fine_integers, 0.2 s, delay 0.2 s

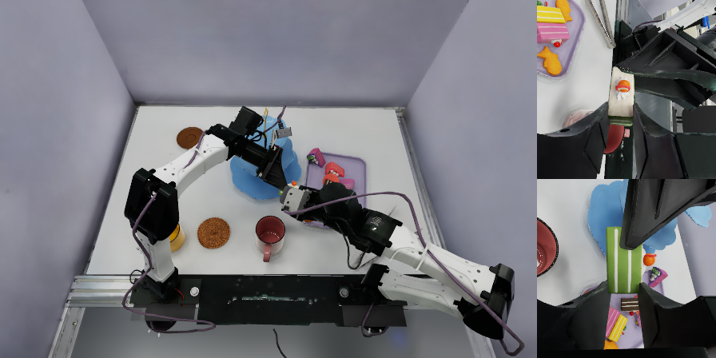R 219 -84 208, 64 61 -47, 74 -31 60, 31. L 247 -40 222, -34 -89 -31, -63 -4 78, 25. Camera -165 19 933, 52 -1 -86, 0 -100 2
21949,-8407,20787,-19574,-18349,-16195,3076,24707,-3963,22236,16737,-8832,1685,2538

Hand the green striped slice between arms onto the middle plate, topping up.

20728,-10258,21575,-20055,-18194,-16113,4654,24706,-3962,22234,16738,-8832,1684,0
